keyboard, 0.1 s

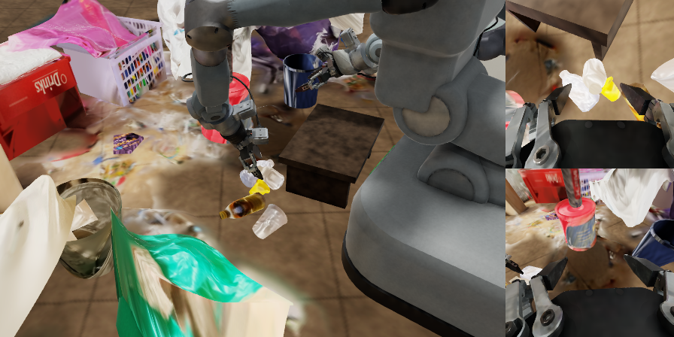R 159 716 1378, -71 60 38, 47 -1 88, 101. L 25 856 1118, 46 87 18, 4 18 -98, 87. Camera 928, 0 61 79, 100 0 0

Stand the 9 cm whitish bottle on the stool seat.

L> d1 f3
